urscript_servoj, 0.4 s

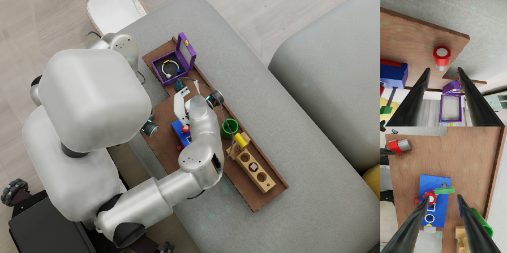R joints -107 -11 120 16 89 27 35, 289 21 162, -2 33 -94, 100 10 1, 40. L joints -94 25 -134 -38 -29 -27 71, 164 106 93, 33 13 -94, -36 93 0, 41. Camera 101 -280 1145, 16 26 -95, 85 -53 0
servoj([-1.8649, -0.1959, 2.0960, 0.2859, 1.5582, 0.4771, 0.6131]) # right
rq_move(8) # right
servoj([-1.6424, 0.4332, -2.3305, -0.6626, -0.5052, -0.4799, 1.2441]) # left
rq_move(2) # left

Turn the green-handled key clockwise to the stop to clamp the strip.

servoj([-1.7907, -0.1367, 2.1123, 0.4289, 1.4661, 0.6072, 0.5426]) # right
rq_move(0) # right
servoj([-1.6429, 0.4332, -2.3305, -0.6617, -0.5041, -0.4815, 1.2422]) # left
rq_move(0) # left
